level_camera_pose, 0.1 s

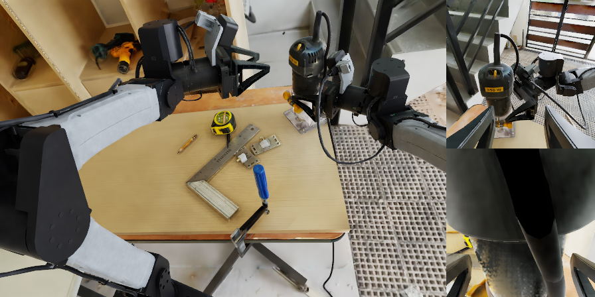R 116 500 558, -79 7 61, 62 5 79, 98. L 1 344 475, 94 18 30, 32 -7 -95, 49. Camera 617, -15 77 62, 98 19 0
R529625389421507561562505579098 L500586369594518530532493405049

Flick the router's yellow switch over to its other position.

R534619385421502562562502579098 L498586372591518537538498407048
